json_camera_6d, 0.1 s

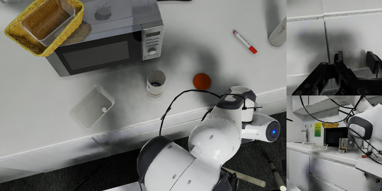R 326 68 1164, -27 -13 96, -95 17 -24, 47. Camera 1050, 0 -32 -95
{"arm": {"position": [0.326, 0.068, 1.164], "rotation": [0.131, 0.977, 0.170, -0.955, 0.171, -0.243], "gripper": 0.047}}

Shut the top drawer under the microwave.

{"arm": {"position": [0.333, 0.094, 1.140], "rotation": [0.140, 0.984, 0.111, -0.958, 0.163, -0.235], "gripper": 0.086}}
